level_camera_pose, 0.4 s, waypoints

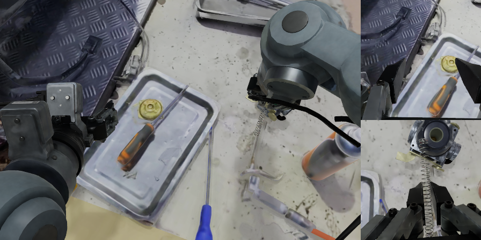R 180 589 291, 12 97 21, 93 -4 -37, 10. L -149 510 254, 2 66 75, 100 -6 2, 61. Camera 703, 1 92 40, 100 -1 0
R545647323512597521593496463010 L463627313502566575600494502061

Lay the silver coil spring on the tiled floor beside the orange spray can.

R562650327516597519589494455000 L470635317492573568598493519060
